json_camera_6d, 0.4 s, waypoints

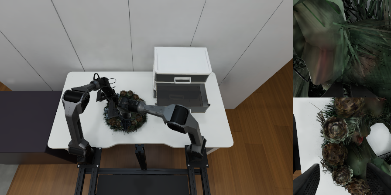R -122 132 955, -8 45 89, -3 -89 45, 58. L -197 52 1105, 33 64 69, -12 -70 71, 1. Camera 1040, 1 -49 -87
{"right": {"position": [-0.122, 0.132, 0.955], "rotation": [-0.996, -0.008, -0.090, -0.033, -0.894, 0.447], "gripper": 0.058}, "left": {"position": [-0.197, 0.052, 1.105], "rotation": [-0.936, 0.318, 0.151, -0.123, -0.697, 0.707], "gripper": 0.001}}

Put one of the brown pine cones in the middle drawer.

{"right": {"position": [-0.125, 0.166, 0.995], "rotation": [-0.999, 0.014, -0.047, -0.035, -0.875, 0.483], "gripper": 0.058}, "left": {"position": [-0.208, 0.077, 1.118], "rotation": [-0.951, 0.287, 0.114, -0.115, -0.671, 0.732], "gripper": 0.001}}
